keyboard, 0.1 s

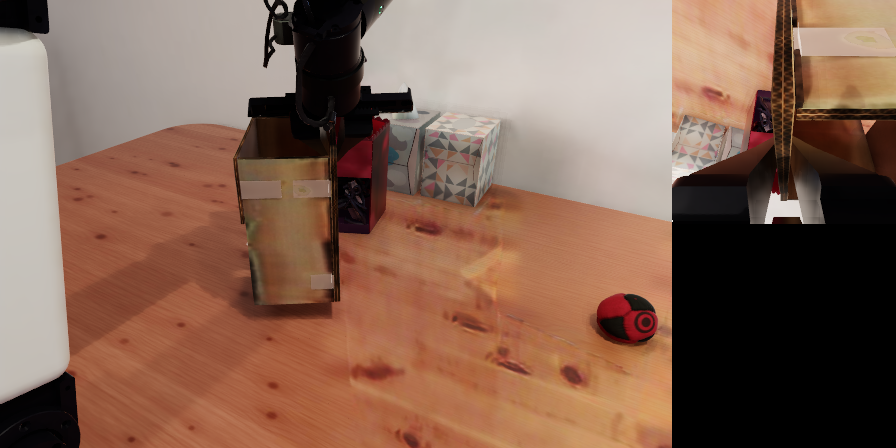R -3 212 569, 2 86 50, -100 3 -2, 8. Camera 394, 0 47 88, 100 0 0

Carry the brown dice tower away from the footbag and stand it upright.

> d1 f2 s1 x8
